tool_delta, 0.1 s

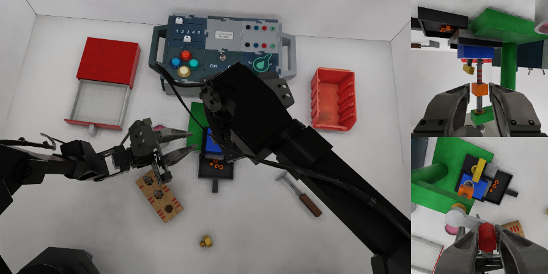R 35 542 180, 0 100 3, 30 3 -95, 18. L -26 668 194, 89 27 36, -37 0 93, 26. Camera 774, 1 96 29, 100 -1 0

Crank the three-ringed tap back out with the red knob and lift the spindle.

R470494505497500496482 L500500500500500500501
